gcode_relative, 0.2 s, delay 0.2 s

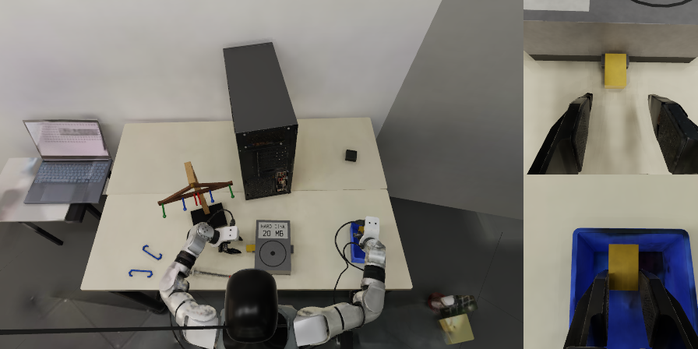R 333 -384 47, 64 -7 -76, -14 -99 -3, 21. L 296 72 49, -4 -70 -71, -100 2 3, 45. Camera -83 -37 1147, 53 2 -85, -1 -100 -3

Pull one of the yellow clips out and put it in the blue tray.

T1 G91 G1 X0.3 Y0.3 Z-5.2 A0.0 B0.0 C0.0 S0.0
